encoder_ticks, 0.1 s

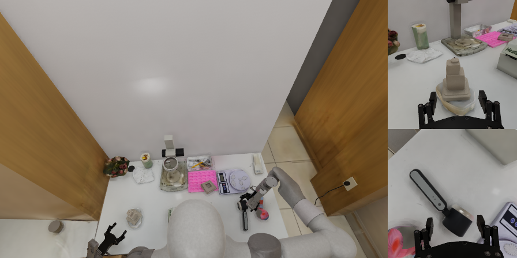R joints 40 76 -57 -98 10 -33 80, 287 -290 105, -23 42 -88, 69 70 15, 71. L joints 61 37 -34 -83 -54 -33 -66, 199 436 117, 83 -52 -19, -53 -85 0, 70. Camera -52 4 1271, 62 -1 -78, -5 -100 -3
2498,2910,1396,937,2167,1675,2953,71,2739,2474,1664,1102,1430,1670,1296,70

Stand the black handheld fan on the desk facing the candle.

2796,2895,1073,901,2132,1611,2954,71,2739,2474,1664,1102,1430,1670,1296,71
